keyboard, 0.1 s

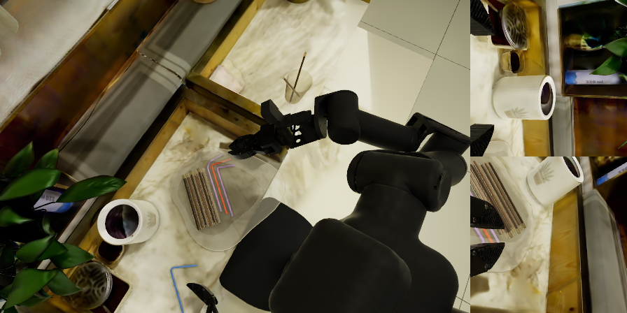R -5 805 249, -84 53 -11, 7 31 95, 17. L -168 775 -171, -76 26 59, 62 0 79, 105. Camera 950, 0 96 27, 100 0 0

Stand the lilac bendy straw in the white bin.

R> a6 f2 w2 k2 q1 l4 x1
